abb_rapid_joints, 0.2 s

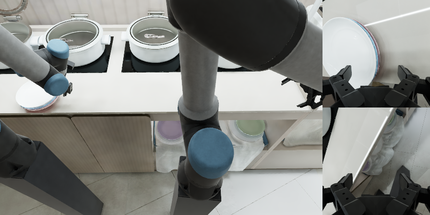R joints -259 -98 126 -109 -72 -27, 275 -632 767, 28 21 -94, -75 -56 -35, 85. L joints -215 -74 145 -146 -69 -34, 357 351 574, 1 44 -90, -7 -90 -44, 85. Camera -243 -224 1323, 59 6 -80, 10 -99 0
T_ROB_R: MoveAbsJ [-258.6,-98.0,125.6,-108.7,-71.9,-27.1], vmax, fine, tool0;
T_ROB_R: g_MoveTo 84.7;
T_ROB_L: MoveAbsJ [-215.1,-73.8,145.1,-146.0,-68.9,-34.2], vmax, fine, tool0;
T_ROB_L: g_MoveTo 84.9;

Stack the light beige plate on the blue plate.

T_ROB_R: g_MoveTo 84.9;
T_ROB_L: MoveAbsJ [-215.4,-74.8,144.8,-144.8,-69.1,-34.5], vmax, fine, tool0;
T_ROB_L: g_MoveTo 85.0;
